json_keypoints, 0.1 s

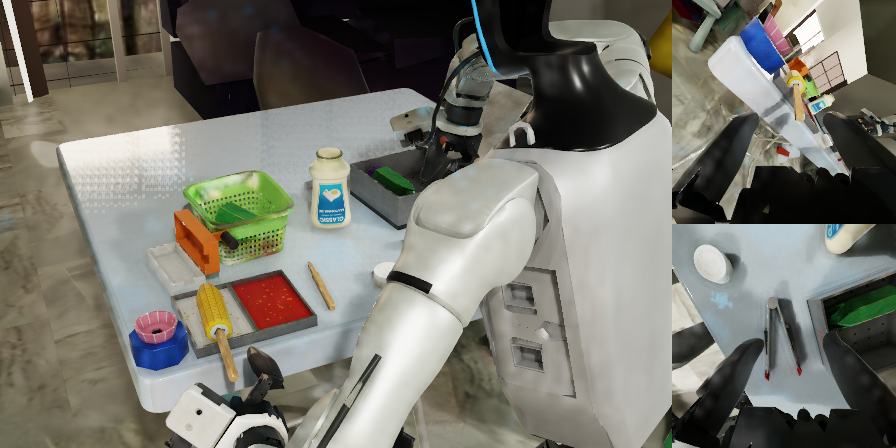R 275 -241 90, 17 7 -98, 75 -65 8, 73. L 252 174 11, 85 -53 -5, -27 -51 81, 66. Camera -261 594 571, 58 -66 -48, -75 -66 0
{"right": {"points": [255.0, -249.5, 207.5, 239.9, -210.0, 85.9, 310.0, -271.1, 93.1]}, "left": {"points": [150.5, 237.9, 16.8, 240.3, 152.2, 46.1, 263.9, 196.4, -24.3]}}

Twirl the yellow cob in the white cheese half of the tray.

{"right": {"points": [254.9, -249.6, 207.5, 239.4, -209.7, 85.9, 310.3, -271.5, 93.1]}, "left": {"points": [160.0, 240.9, 23.4, 251.9, 160.1, 60.1, 271.9, 194.9, -17.7]}}
